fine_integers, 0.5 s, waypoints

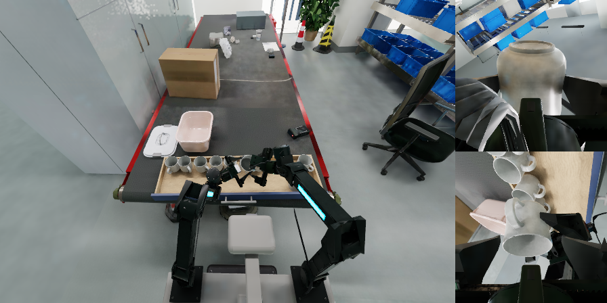R 423 -55 256, 51 56 -65, -86 32 -40, 88. L 457 -19 223, 44 -89 14, 77 45 45, 76. Camera -66 53 959, 64 3 -77, 1 -100 -3
42328,-5522,25610,-14597,17497,1422,8782,45695,-1918,22256,10308,10178,-5305,7553

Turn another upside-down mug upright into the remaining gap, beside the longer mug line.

44512,-2510,24810,-14437,17500,1167,8774,45701,-1932,22230,10276,10147,-5281,3502
